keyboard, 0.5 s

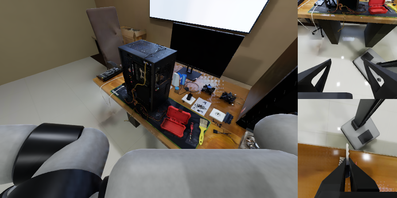R 380 617 21, -20 94 -29, -82 0 57, 7. L -336 546 138, 48 61 63, 79 0 -61, 89. Base. Camera 634, 0 72 70, 100 0 0

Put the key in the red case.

R> a10 r48 w20 e5 x6
